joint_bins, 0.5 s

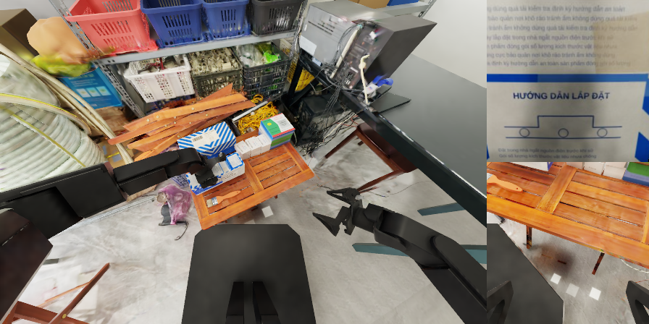R joints 36 39 -9 -115 -29 36 27, 325 -252 156, 52 55 -65, 72 -69 0, 99. L joints 35 -41 -71 94 46 -10 -63, 466 169 77, 9 -16 -98, -88 -48 0, 80. Torso joints 140. Base. Camera 216 24 631, 50 0 -86, 0 -100 0

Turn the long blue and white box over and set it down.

128 128 128 128 128 128 128 253 124 133 130 117 125 125 133 140 128 128 128 128
